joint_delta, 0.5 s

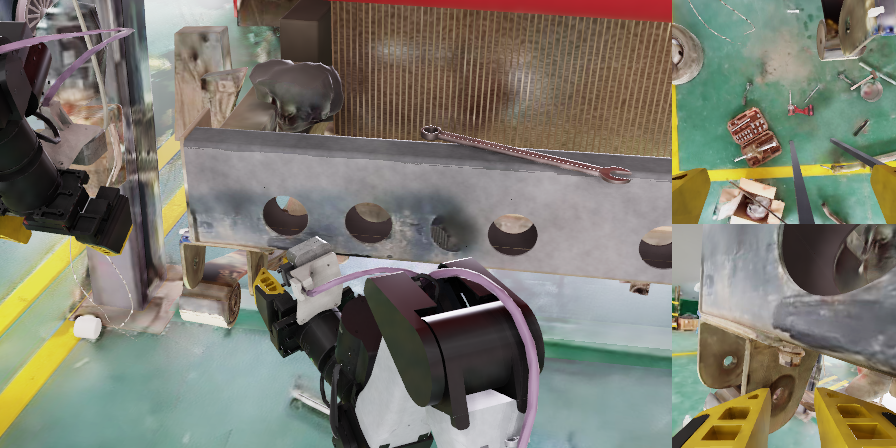R joints 34 115 46 86 -13 -7, 395 80 1636, 65 71 28, 69 -70 18, 26. L joints 12 78 97 -83 6 12, 278 270 1721, 45 -2 -89, -3 -100 1, 94. Camera -426 -185 2178, 85 21 -49, 23 -97 0

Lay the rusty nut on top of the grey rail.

R451522564499317576499 L500500500500500500501
